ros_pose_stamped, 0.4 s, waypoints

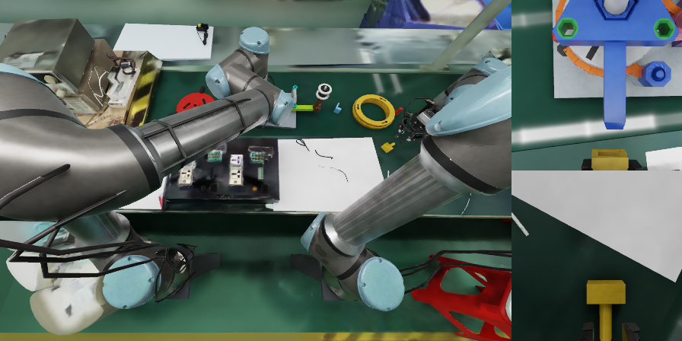R 507 -600 68, -9 14 -99, 86 51 0, 24. L 560 6 122, -1 0 -100, -12 -99 0, 26. Camera 76 1 753, 38 0 -93, 1 -100 0
right_pose: {position: {x: 0.5073, y: -0.5995, z: 0.0683}, orientation: {x: -0.493, y: -0.866, z: -0.042, w: 0.073}}
right_gripper: {position: 0.0242}
left_pose: {position: {x: 0.5600, y: 0.0063, z: 0.1223}, orientation: {x: 0.998, y: -0.058, z: -0.003, w: 0.002}}
left_gripper: {position: 0.0261}

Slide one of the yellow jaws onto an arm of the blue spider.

right_pose: {position: {x: 0.5073, y: -0.5995, z: 0.0682}, orientation: {x: -0.492, y: -0.866, z: -0.042, w: 0.073}}
left_pose: {position: {x: 0.5617, y: 0.0018, z: 0.1198}, orientation: {x: 0.998, y: -0.056, z: -0.003, w: 0.002}}
left_gripper: {position: 0.0004}
